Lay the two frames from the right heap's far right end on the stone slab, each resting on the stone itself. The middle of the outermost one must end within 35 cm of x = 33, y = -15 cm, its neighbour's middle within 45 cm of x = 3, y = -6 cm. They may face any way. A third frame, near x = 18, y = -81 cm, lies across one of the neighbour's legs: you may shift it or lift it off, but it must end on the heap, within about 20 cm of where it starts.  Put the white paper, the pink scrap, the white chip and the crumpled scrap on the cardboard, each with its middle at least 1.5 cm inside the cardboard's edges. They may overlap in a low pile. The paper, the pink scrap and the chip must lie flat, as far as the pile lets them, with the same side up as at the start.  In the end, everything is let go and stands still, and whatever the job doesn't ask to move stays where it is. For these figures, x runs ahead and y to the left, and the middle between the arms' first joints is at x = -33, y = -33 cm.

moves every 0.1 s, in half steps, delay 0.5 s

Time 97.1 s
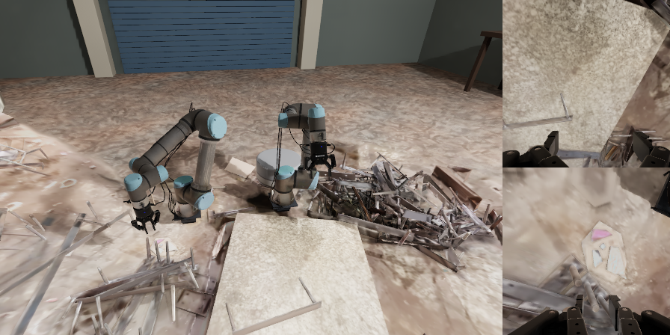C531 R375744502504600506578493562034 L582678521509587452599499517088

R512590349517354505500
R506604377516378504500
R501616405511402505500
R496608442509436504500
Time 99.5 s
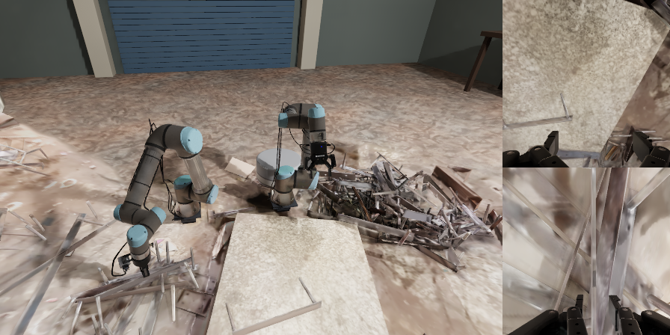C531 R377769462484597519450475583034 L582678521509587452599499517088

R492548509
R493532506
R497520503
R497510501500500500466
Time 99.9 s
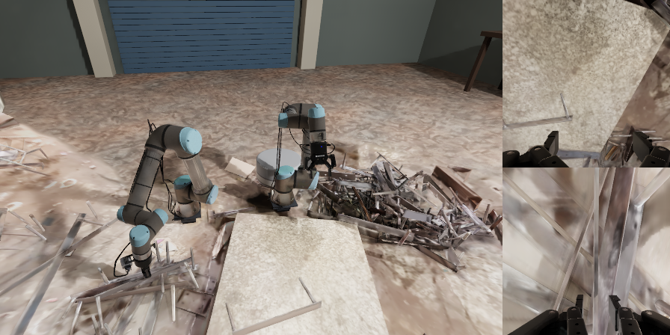C531 R377775463484598514448479583034 L582678521509587452599499517088

R497506501500500500466
R497502501500500500466
hold
R497500501500500500480
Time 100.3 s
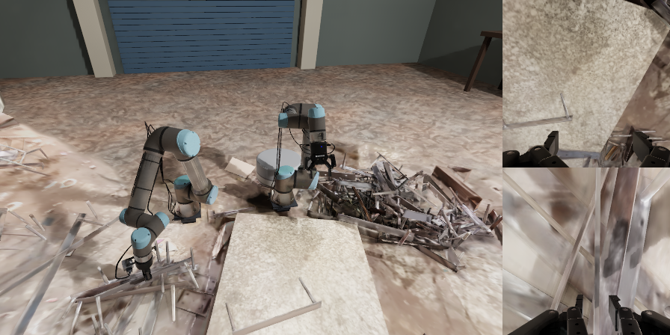C531 R376781464484598513448481583034 L582678521509587452599499517088

R500500500500500500493
R500500500500500500493
R500500500500500500493
hold
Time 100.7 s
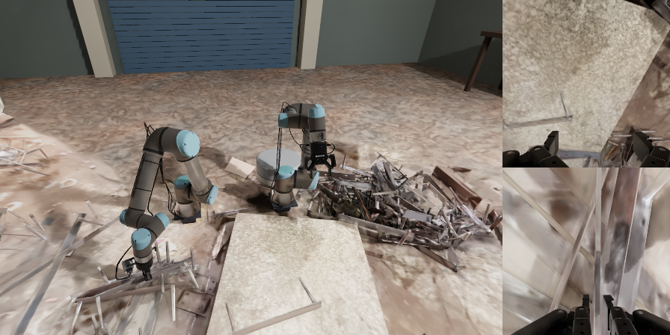C531 R376782464484598512448481583013 L582678521509587452599499517088

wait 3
R495488507502502501493
R491478511504504500493
R482458523507506499493
R476438527509508499493
R473434523507508499493
R474436521507508499493
R481452514504506500493
R486466507
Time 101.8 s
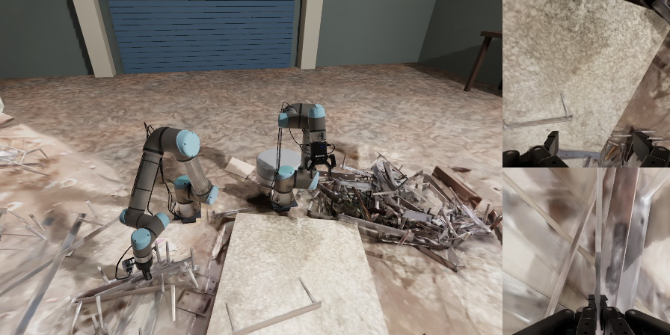C531 R376782465484598514448480583007 L582678521509587452599499517088

R492478503
R496486498
R497490497
R497492497
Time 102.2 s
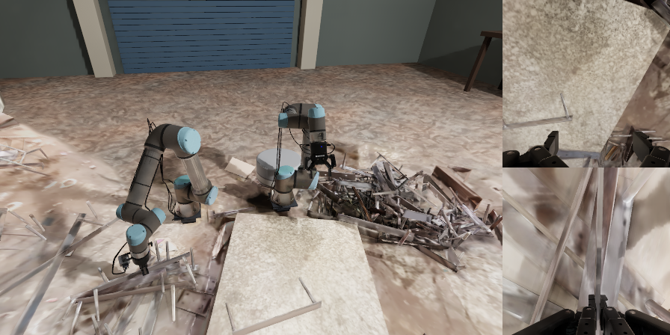C531 R373775469486597518451477584007 L582678521509587452599499517088

R499494497
R499496497
hold
hold
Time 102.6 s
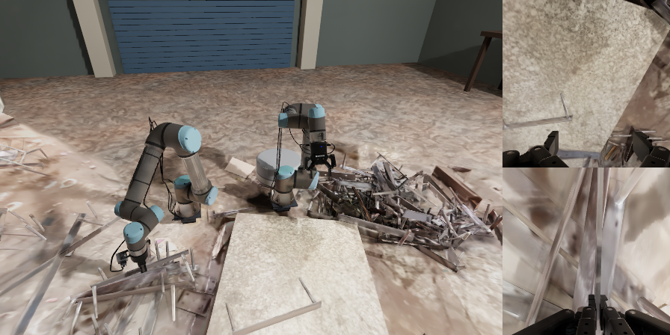C531 R372773470486597519452476584007 L582678521509587452599499517088

hold
hold
hold
R493488501503502499493
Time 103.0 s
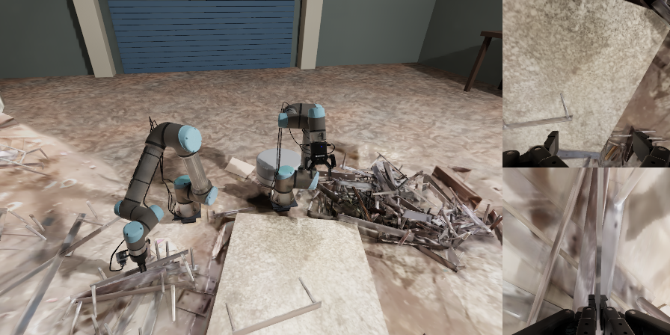C531 R372772469486597519452477585007 L582678521509587452599499517088

R485474505503506499493
R474460495503510497493
R464450483502516496493
R462462447498522495493
R462474415494530493493
R476492372491544490493
R489504341490556487493
R507514334494558484493
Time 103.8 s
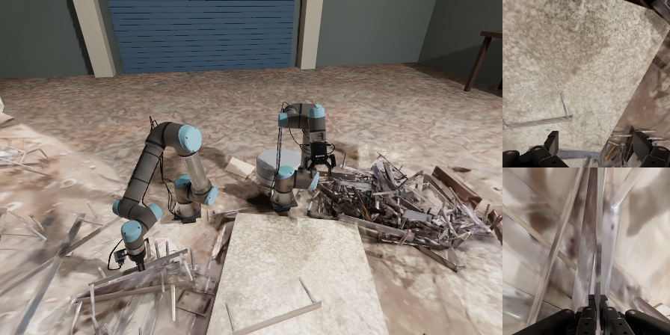C531 R370769469486597520454476585007 L582678521509587452599499517088

R524522336496556483493
R533544366499542487493
R537566396500528489493
R531586431501516492493
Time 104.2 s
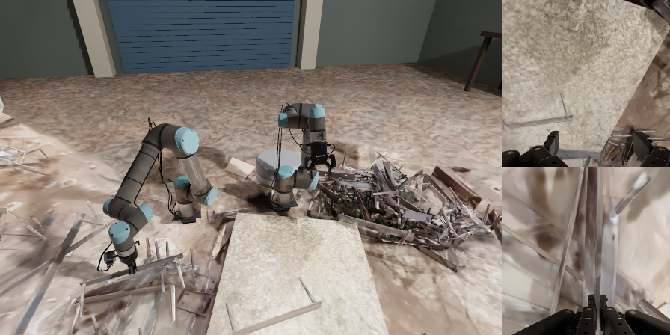C531 R366765460491598519464479591007 L582678521509587452599499517088

R526600454500508494493
R518596473
R513590486
R508574492
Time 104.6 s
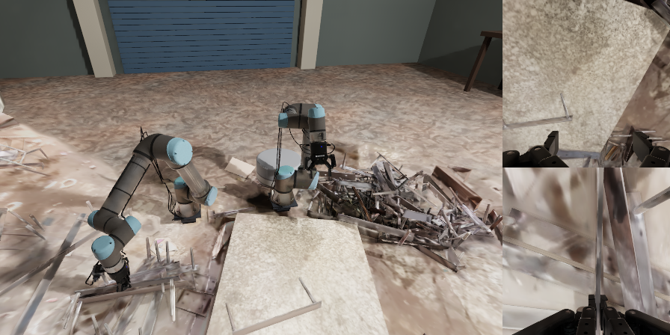C531 R367768441501598517484483597007 L582678521509587452599499517088

R507562499
R506544502
R504530502
R503518503502500501525
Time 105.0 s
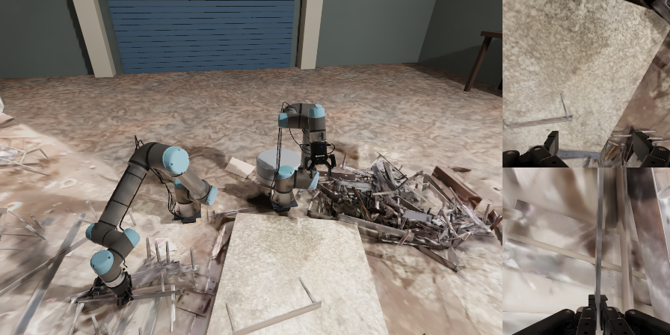C531 R370778434505598517489483598007 L582678521509587452599499517088

R503512503502500501525
R503508503502500501525
R503506503502500501525
R503506503503498499514
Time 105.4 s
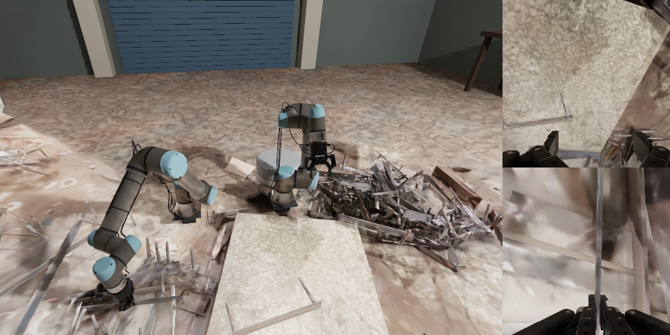C531 R371785433505598517489484598007 L582678521509587452599499517088

R503504503
R503504503
hold
hold
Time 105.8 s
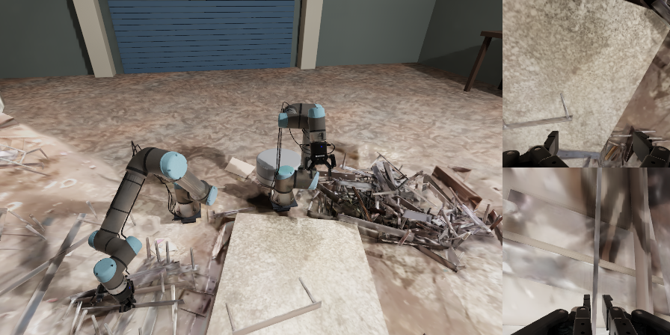C531 R371786433505598517489484598025 L582678521509587452599499517088

hold
hold
hold
hold
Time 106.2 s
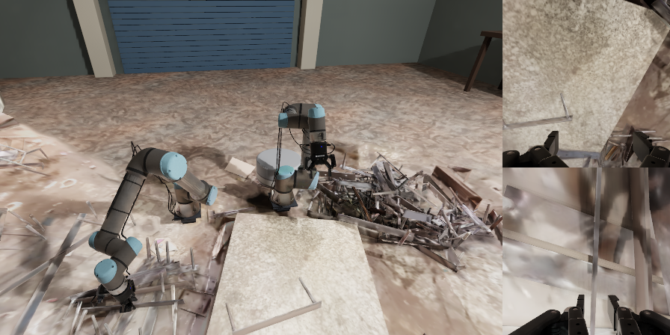C531 R371787434505598518488482598032 L582678521509587452599499517088

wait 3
R497484497
R496470494
R492442494497500501500
R486418496
R468418524483496504500
R451426549471490507500
R428444589454484511500
R410460620442478514500
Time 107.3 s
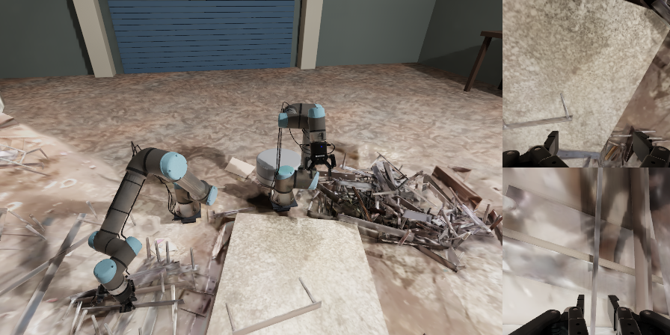C531 R371786433505598518488482598032 L582678521509587452599499517088

R397470641433474515500
R391474656428472515500
R395480651431474514500
R403484642434474511500
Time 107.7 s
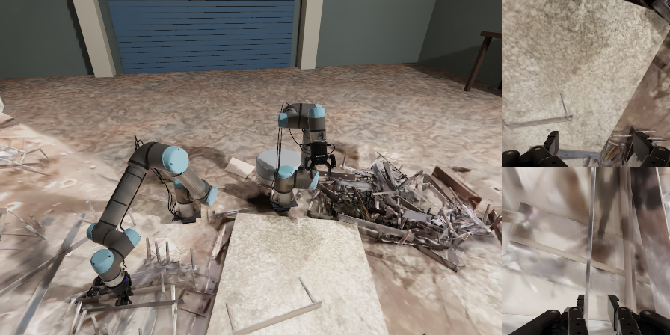C531 R368777435504599512486488598032 L582678521509587452599499517088

R424510603449480509500
R442534566461486505500
R463548530474490504500
R479554509486494503500
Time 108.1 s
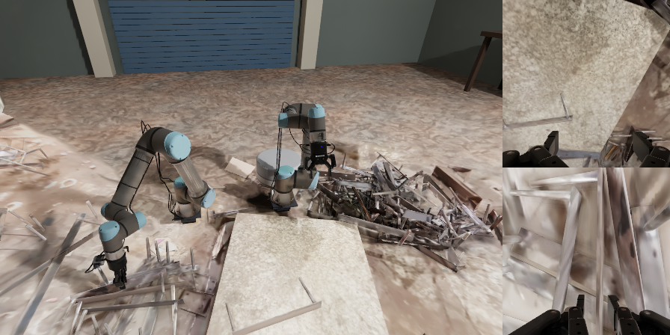C531 R356773450499599486477513596032 L582678521509587452599499517088

R489544500493498501500
R496530498
R498518499
R500510500
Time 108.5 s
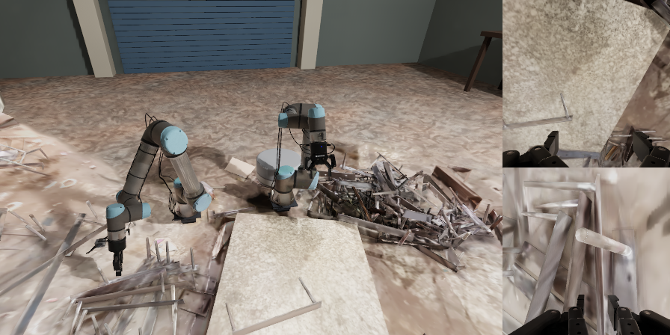C531 R345774464497592462467535588032 L582678521509587452599499517088

R502506501
R501504503
R501504503
hold
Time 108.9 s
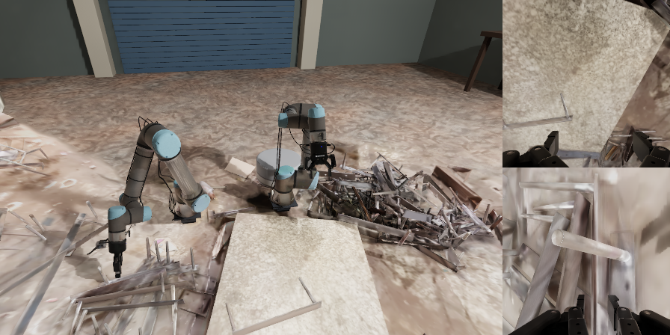C531 R343778464497591459466538586032 L582678521509587452599499517088

hold
hold
hold
hold
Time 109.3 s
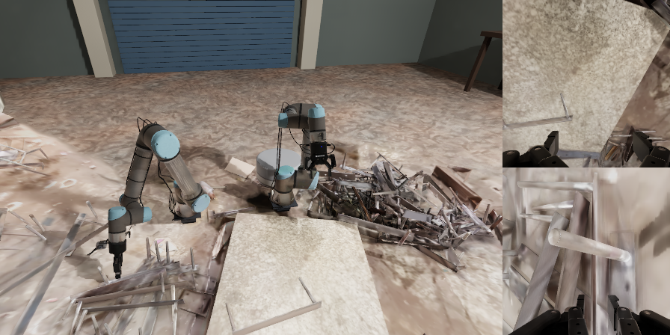C531 R343779463497591459466538586032 L582678521509587452599499517088

R505514493500498500500
R510528487501496498500
R509546478
R508560471
R504558471
R503552473
R501536481
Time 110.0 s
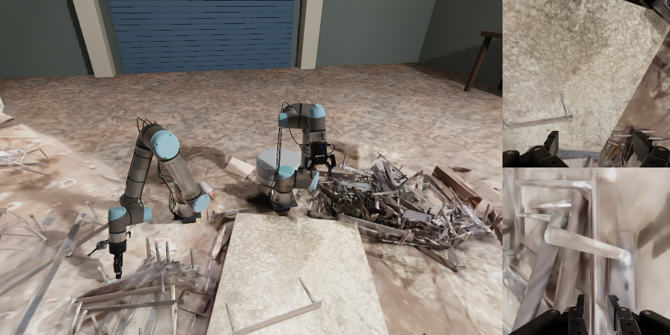C531 R343780464497591459466538586032 L582678521509587452599499517088

R501522487
R501512492499500502468
R500504496499500502468
R499502497499500502468
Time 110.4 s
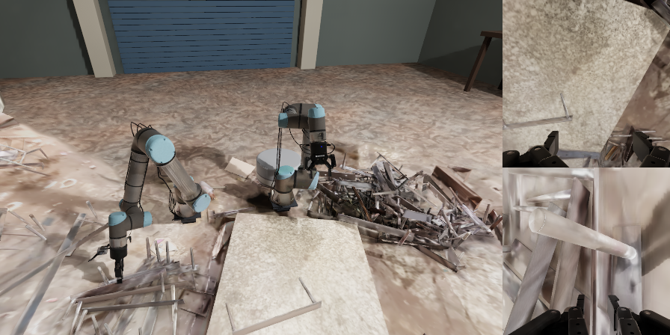C531 R344786461499591459465538586032 L582678521509587452599499517088

hold
R500498500500500500483
R500498500500500500493
R499498502500500500493
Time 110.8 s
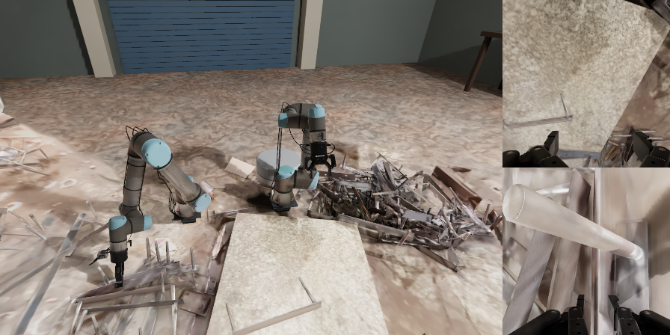C531 R345790459499591459465538586032 L582678521509587452599499517088

R499498502500500500493
hold
hold
hold
